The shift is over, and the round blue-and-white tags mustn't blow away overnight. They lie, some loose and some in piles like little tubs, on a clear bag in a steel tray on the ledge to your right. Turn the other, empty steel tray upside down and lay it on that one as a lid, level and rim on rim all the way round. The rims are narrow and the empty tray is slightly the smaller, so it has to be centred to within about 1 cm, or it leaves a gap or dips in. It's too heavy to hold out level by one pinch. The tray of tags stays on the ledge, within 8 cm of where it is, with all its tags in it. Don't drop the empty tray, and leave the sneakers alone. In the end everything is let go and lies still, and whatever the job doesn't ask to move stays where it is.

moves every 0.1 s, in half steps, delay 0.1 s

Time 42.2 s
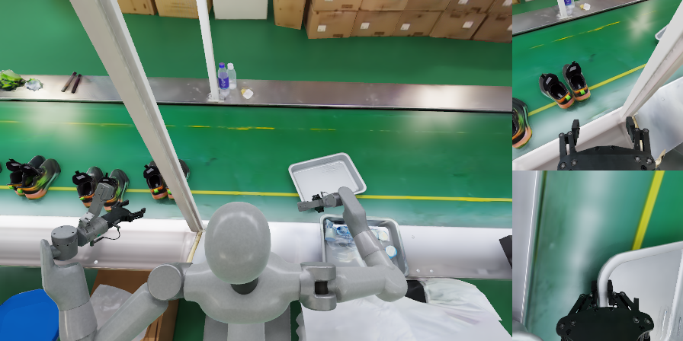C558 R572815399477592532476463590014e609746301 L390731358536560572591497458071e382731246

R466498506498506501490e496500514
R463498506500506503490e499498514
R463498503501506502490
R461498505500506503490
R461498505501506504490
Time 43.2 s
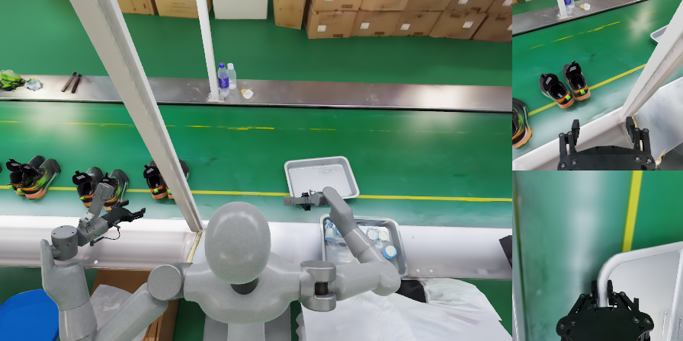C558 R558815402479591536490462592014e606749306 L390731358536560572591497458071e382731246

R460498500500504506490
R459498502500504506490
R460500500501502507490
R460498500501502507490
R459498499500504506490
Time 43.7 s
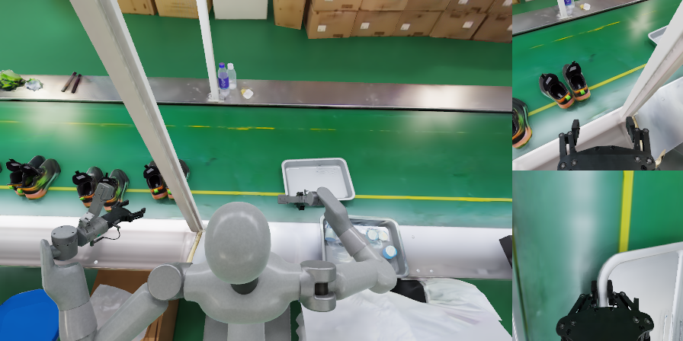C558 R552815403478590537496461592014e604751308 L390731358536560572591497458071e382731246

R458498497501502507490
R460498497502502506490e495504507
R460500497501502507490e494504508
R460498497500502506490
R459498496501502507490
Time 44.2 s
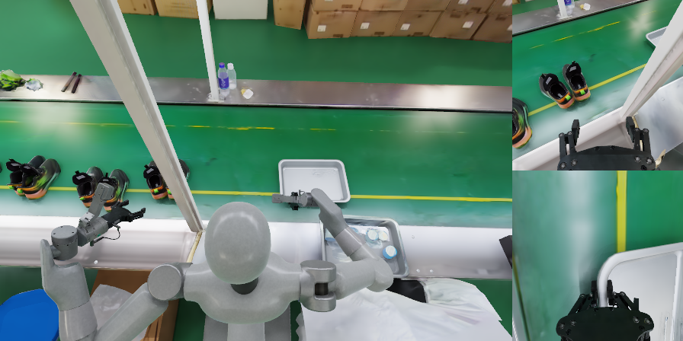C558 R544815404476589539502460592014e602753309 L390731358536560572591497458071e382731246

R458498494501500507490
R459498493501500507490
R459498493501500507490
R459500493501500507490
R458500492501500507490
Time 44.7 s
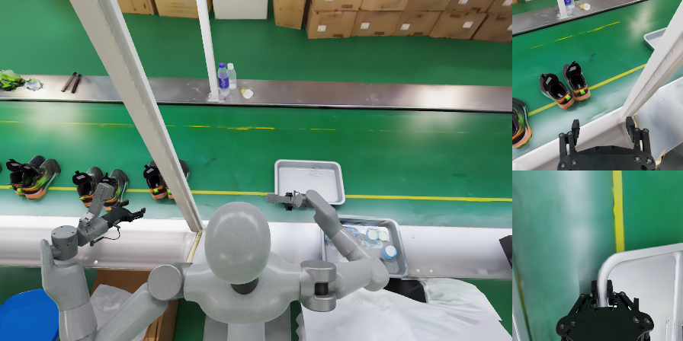C558 R537815404474587541505459591014e600756310 L390731358536560572591497458071e382731246

R460498490501500507490
R460498490501500507490
R460498490501498507490
R458498489501498507490
R461498489501498507490
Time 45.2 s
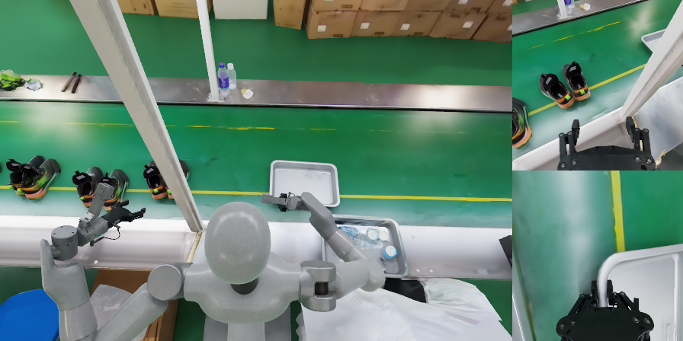C558 R529815403470585543509458590014e598759310 L390731358536560572591497458071e382731246

R460500487501498507490
R461498486501498507490
R460498485501496507490
R461498486502496509490
R461498483502496509490
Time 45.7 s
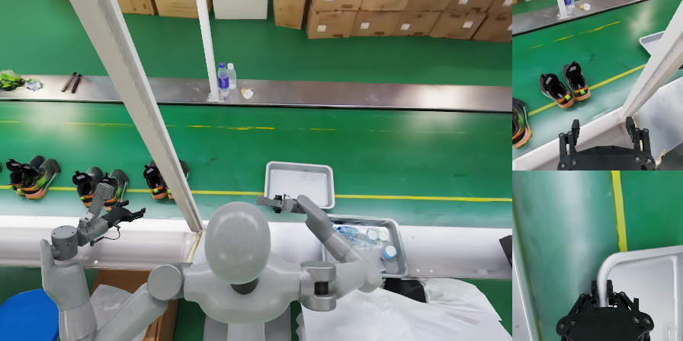C558 R522815401466583544510457589014e596762309 L390731358536560572591497458071e382731246

R460498482501496507490
R459498480501494507490
R462498481502494509490
R463498479502494509490
R463498476499494508490
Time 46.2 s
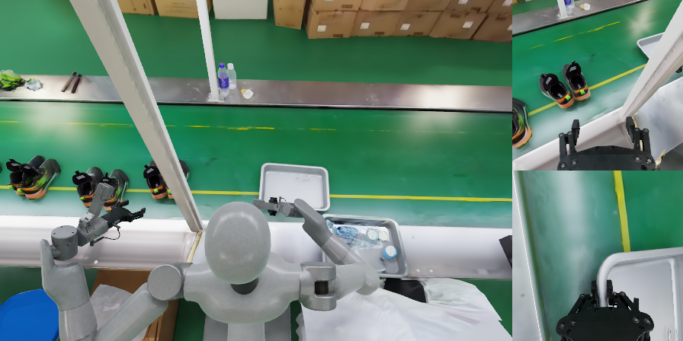C558 R515815398461580546510455588014e594764307 L390731358536560572591497458071e382731246

R462498475499492508490
R462496475502492509490
R463496474502492509490
R465498472499492508490
R466498474499492508490
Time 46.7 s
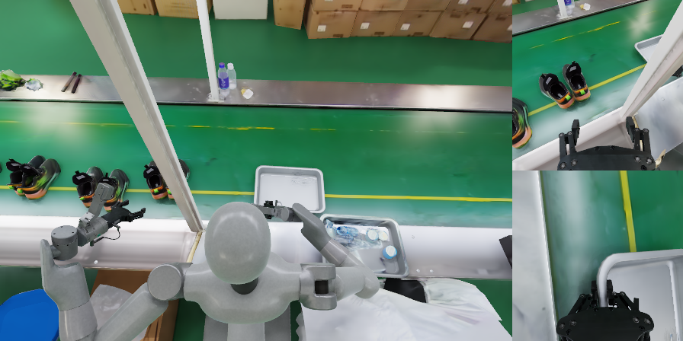C558 R509815393455577545509454588014e594765305 L390731358536560572591497458071e382731246

R466496474501492507490
R468498470501492507490
R468498470501490507490
R471498470500492506490
R472498468500492503490
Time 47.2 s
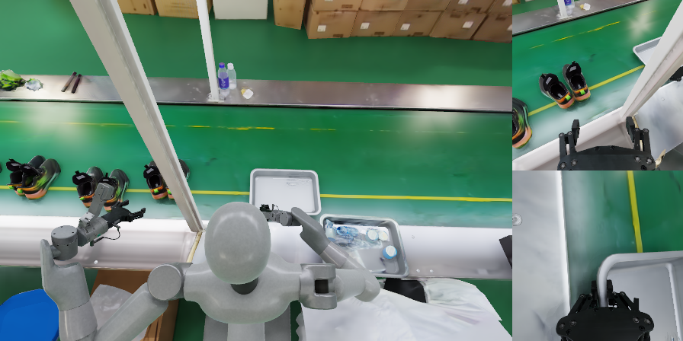C558 R503814388449575543506453588014e594766302 L390731358536560572591497458071e382731246

R474498467498492501490
R479498473498494501490
R483498478
R488498486498496501515
R492498491500498503515
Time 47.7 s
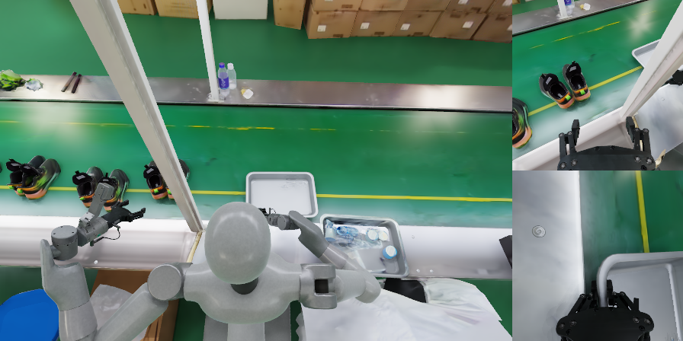C558 R500814384448574542503453588014e594766301 L390731358536560572591497458071e382731246

R495498494500498503512
hold
R497502497
R497502497
R499502496
R502498493
R503492492
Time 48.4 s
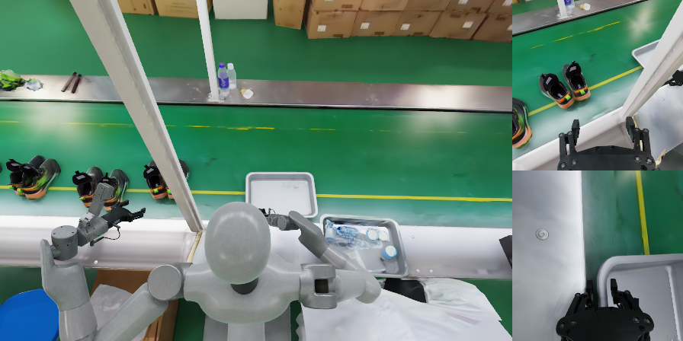C558 R499814383446574541503453588026e594766301 L390731358536560572591497458071e382731246

R509486489
R512480487
R515480487
R512476492502500499507
R510470499502502499507
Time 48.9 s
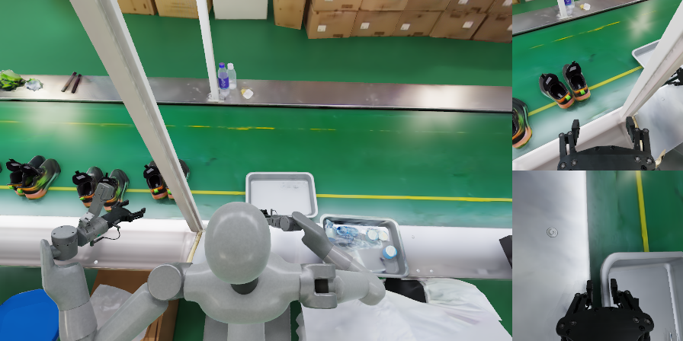C558 R501810379446574540502454589028e597764299 L390731358536560572591497458071e382731246

R506468500503500500505
R507472505
R505480506
R502488506e496506498
R502492506e495506497
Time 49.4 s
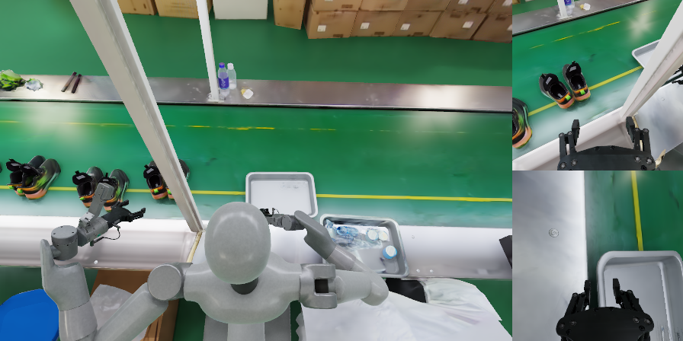C558 R502805379446574540502454589033e599762299 L390731358536560572591497458071e382731246

R498494504
R500496506
R501496504
R501496504
R501496504
R501498504
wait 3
R505498512502502496500
R510498523505504493500
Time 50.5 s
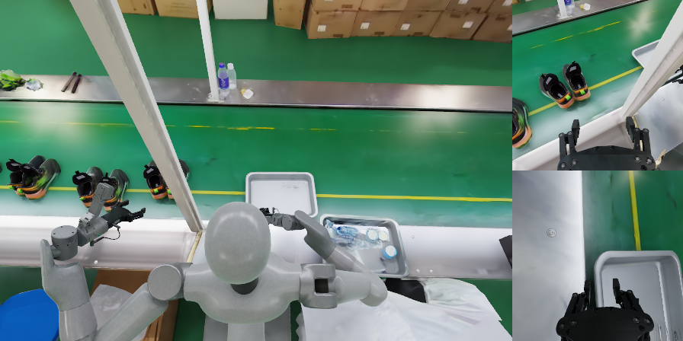C558 R503804380447574541502452588033e598762299 L390731358536560572591497458071e382731246

R510500523505504493500
R511502522503504495500
R510502523503504495500
R511504525503504492500
R511502522503504492506
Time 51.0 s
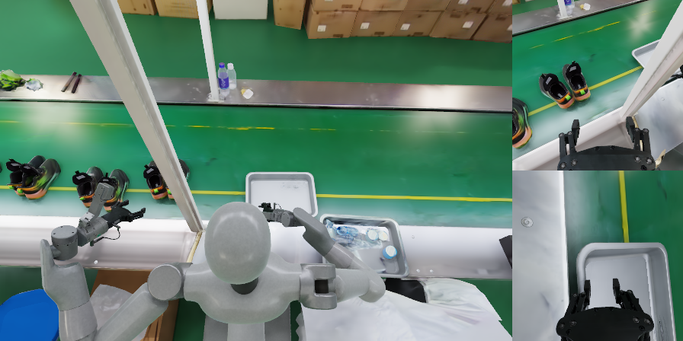C558 R506803387453575547503448585033e597763302 L390731358536560572591497458071e382731246

R511502522505504493506
R510502523505504493500
R510502523505504493500
R510502523505504493500
R513502523502504493500
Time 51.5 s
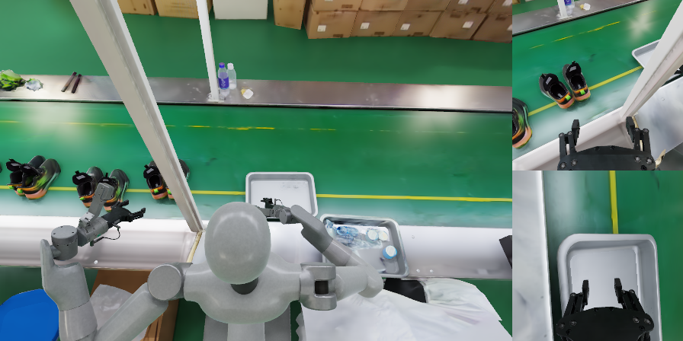C558 R509803393460575553502443582039e596763306 L390731358536560572591497458071e382731246

R511502525502502493500
R511502525505502493500
R510502523503504495500
R510502523502504493500
R510502523502504493500
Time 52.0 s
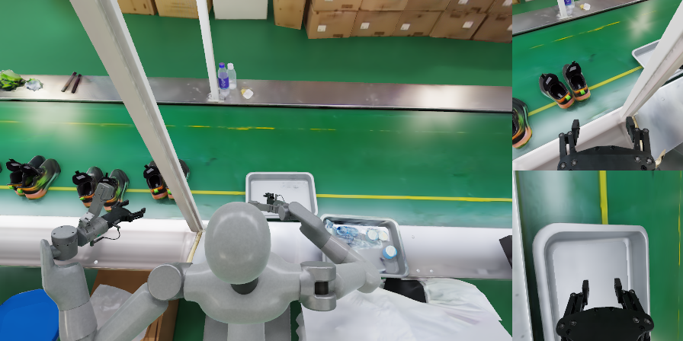C558 R512803400466575557501440580039e595762310 L390731358536560572591497458071e382731246

R510502523502504493500
R511504522500504494500
R511504525500502494500
R511504525500502494500
R510502523500504494500
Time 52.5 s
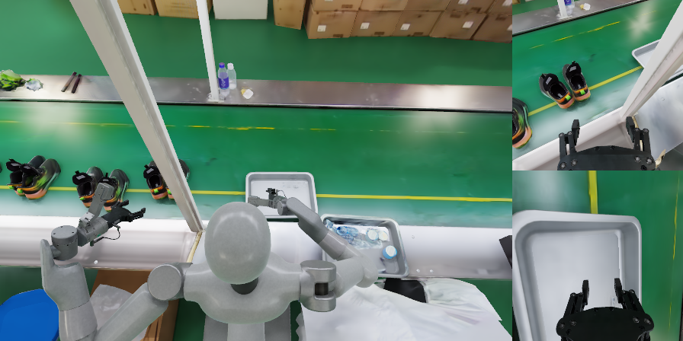C558 R515803406472576559501439579039e593762313 L390731358536560572591497458071e382731246

R511502522500504494505
R511502525499502493505
R511504525499502493500
R510502523500504494500
R511504522499504496500
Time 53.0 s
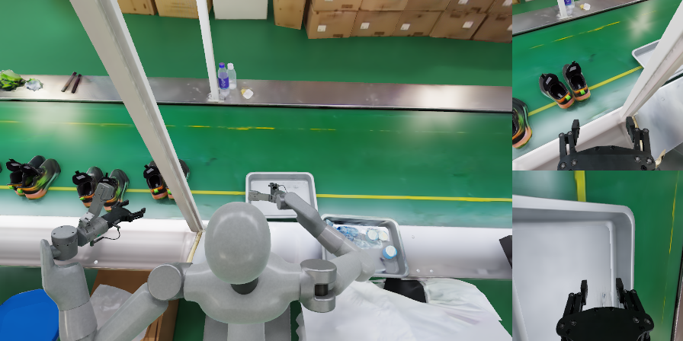C558 R519802414479576561500438578043e591761319 L390731358536560572591497458071e382731246

R511504525498502494500
R511502525498502494500
R510502523498502494500
R511504525496502495500
R511504525496504495500
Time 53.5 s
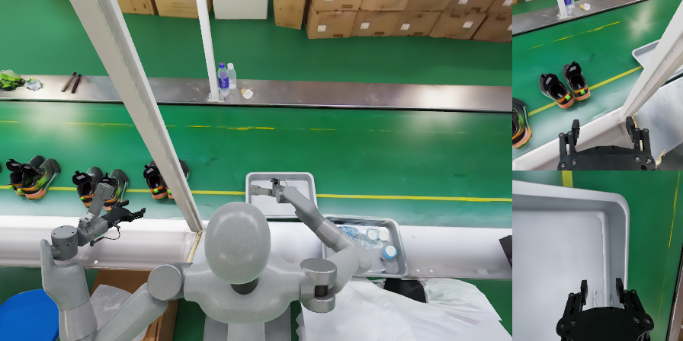C558 R522803420484578560499439579043e589759323 L390731358536560572591497458071e382731246

R511502525496504495500
R510502523496502495500
R511502525496502495500
R511504525496502495500
R511504525496504495500
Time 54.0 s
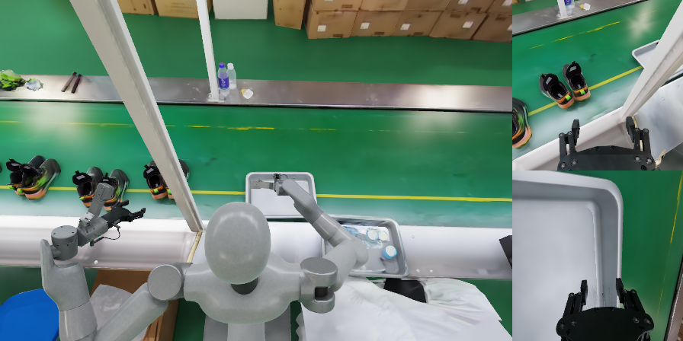C558 R525803427488580558499441581043e586758329 L390731358536560572591497458071e382731246

R511504522493504495500
R510502523493502495500
R510500523
R509502519497502497500
R508504515495504497500
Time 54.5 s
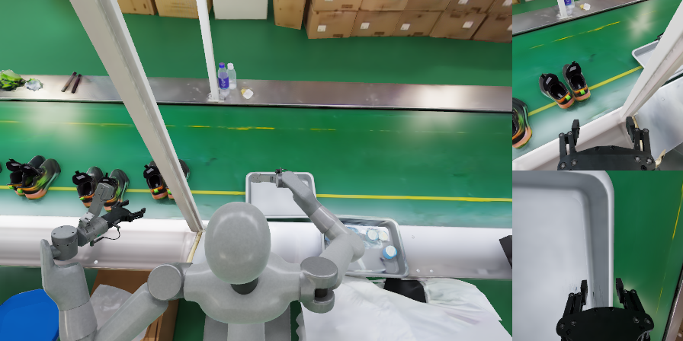C558 R528803433493583556499444583043e583755334 L390731358536560572591497458071e382731246

R506504513495502497500e494480521
R505502512e500480516
R509502513499502496500
R509504511
R505504509496502498500
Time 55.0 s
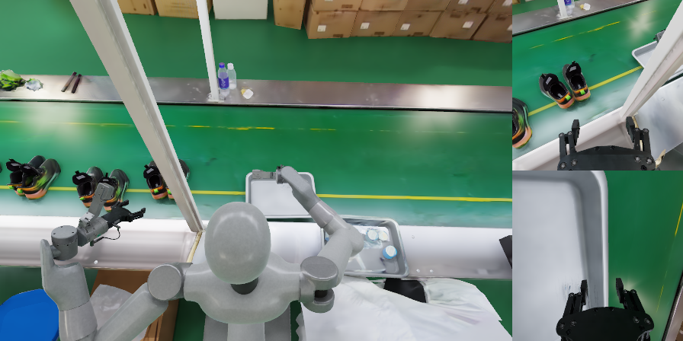C558 R530803437495584554499446584043e582752338 L390731358536560572591497458071e382731246

R505504509
R502502509
R502504506497500497500e499484511
R501502504e501482513
R505500506
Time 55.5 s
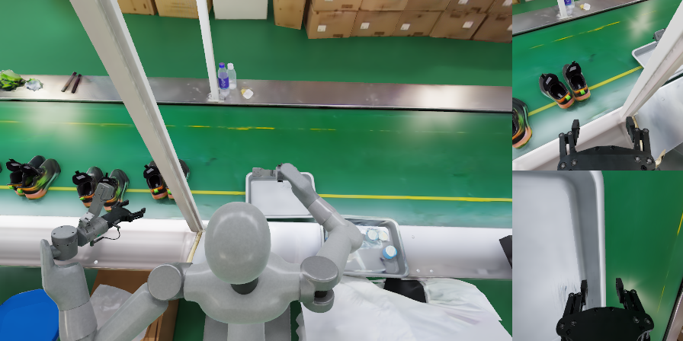C558 R530803439497585552499448585043e581750340 L390731358536560572591497458071e382731246

R507504505497502500500
R505504503
R500502503
R500504503499500498500
R501504502e499486508
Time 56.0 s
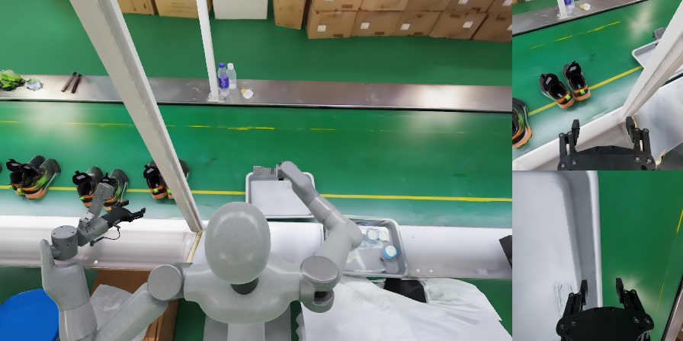C558 R532803441498586552499448586043e580748341 L390731358536560572591497458071e382731246

R503504503496500498500e501484510
R508502506
R503502503
R500504500
R501504502499502498500
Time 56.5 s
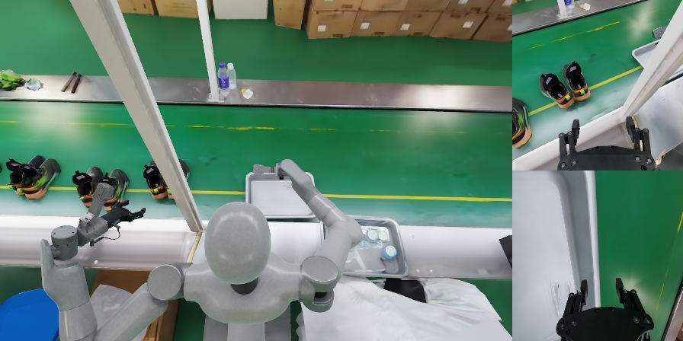C558 R532803442498586551499449586043e580746343 L390731358536560572591497458071e382731246

R501504502
hold
Re501490504
Re501490504
R506502500
